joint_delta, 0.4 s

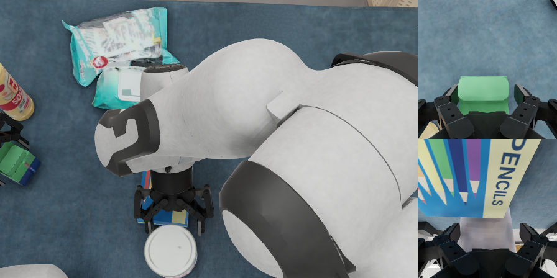R joints 30 15 12 -146 28 121 -26, 152 16 61, -70 -3 -72, 1 -100 3, 85. L joints 12 1 13 -159 -20 140 115, 283 345 65, -18 -33 -92, -89 46 1, 77. Camera 21 -49 1027, 31 0 -95, 1 -100 0

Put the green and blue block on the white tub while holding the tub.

R498501503497522503483500 L496513501508487509510499
